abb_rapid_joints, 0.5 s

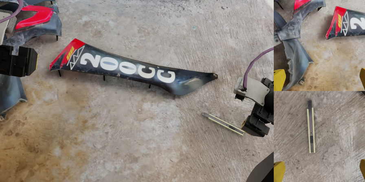R joints -34 96 78 -69 -13 -95, 279 -374 130, 18 16 -97, 87 -49 8, 93. L joints 9 90 92 -64 14 17, 373 246 248, 49 -16 -85, -22 -97 6, 93. Camera 4 11 856, 42 -9 -91, -4 -100 8
T_ROB_R: MoveAbsJ [-34.3,96.1,78.1,-68.9,-13.5,-94.9], vmax, fine, tool0;
T_ROB_R: g_MoveTo 93.5;
T_ROB_L: MoveAbsJ [8.8,89.5,91.9,-64.0,13.8,17.0], vmax, fine, tool0;
T_ROB_L: g_MoveTo 93.0;

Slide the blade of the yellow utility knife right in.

T_ROB_R: MoveAbsJ [-33.7,95.2,78.0,-71.3,-13.9,-93.2], vmax, fine, tool0;
T_ROB_R: g_MoveTo 94.4;
T_ROB_L: g_MoveTo 93.5;
